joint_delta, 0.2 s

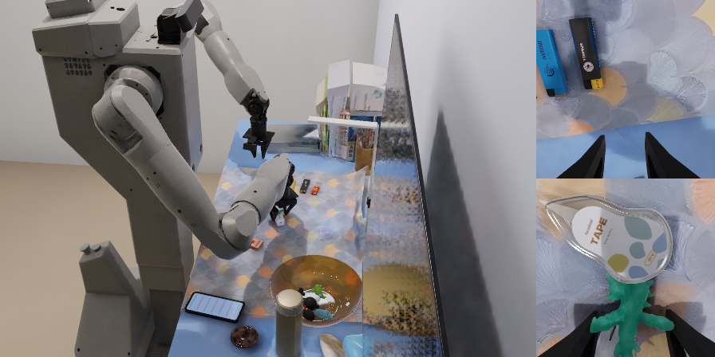R joints -43 -19 83 95 36 -36 79, 386 111 16, -5 7 -100, 79 61 0, 51. L joints 14 89 -56 -129 -12 29 55, 291 356 102, 1 0 -100, -97 25 -1, 30. Camera 497 -1544 1304, -7 82 -56, 100 9 0

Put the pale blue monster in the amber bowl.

R501502501499501498500459 L500500500500500500500501
